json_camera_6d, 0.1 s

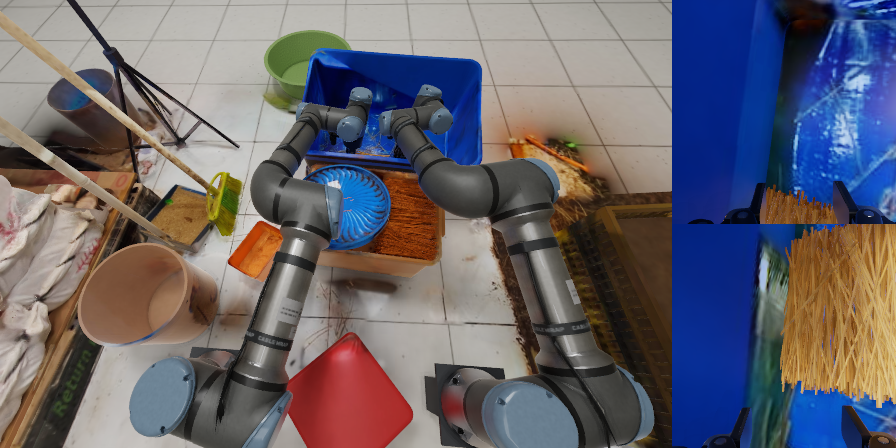R 239 -230 1136, -26 70 67, 7 -67 73, 63. L 51 -247 1160, -11 57 81, 1 -82 58, 49. Camera 1015, -3 -45 -89
{"right": {"position": [0.239, -0.230, 1.136], "rotation": [-0.962, -0.243, -0.127, 0.073, -0.675, 0.735], "gripper": 0.063}, "left": {"position": [0.051, -0.247, 1.160], "rotation": [-0.994, -0.068, -0.083, 0.008, -0.818, 0.576], "gripper": 0.049}}

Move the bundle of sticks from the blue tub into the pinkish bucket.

{"right": {"position": [0.240, -0.226, 1.140], "rotation": [-0.963, -0.236, -0.129, 0.067, -0.675, 0.735], "gripper": 0.064}, "left": {"position": [0.053, -0.246, 1.163], "rotation": [-0.994, -0.069, -0.081, 0.011, -0.819, 0.573], "gripper": 0.049}}
